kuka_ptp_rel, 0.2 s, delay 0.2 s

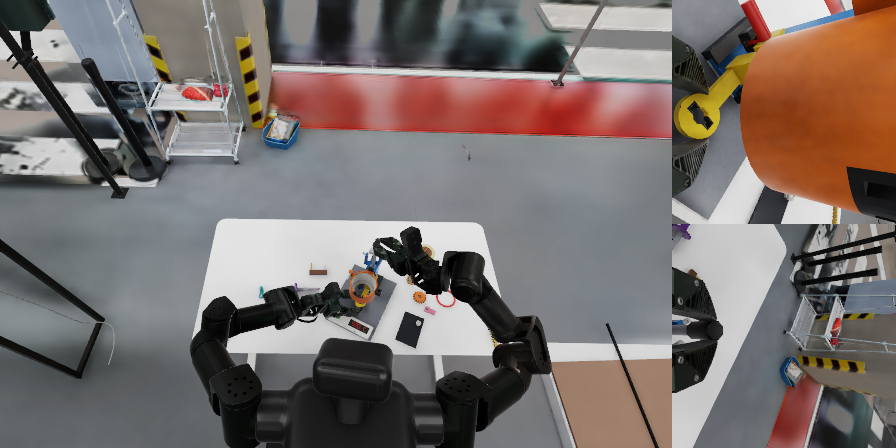R joints -48 -51 23 -126 -102 63 -38, 519 -105 372, 72 47 -51, 55 -84 0, 18. L joints -61 35 -102 -84 55 -3 -9, 455 -68 34, 28 -82 -50, -95 -32 0, 41. Camera -109 45 1399, 56 -1 -83, 2 -100 2

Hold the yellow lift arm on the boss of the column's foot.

R: PTP_REL {A1 1.05, A2 0.02, A3 0.05, A4 -0.26, A5 1.55, A6 -0.45, A7 0.93}
R: GRIP(0.0)
L: GRIP(0.0)
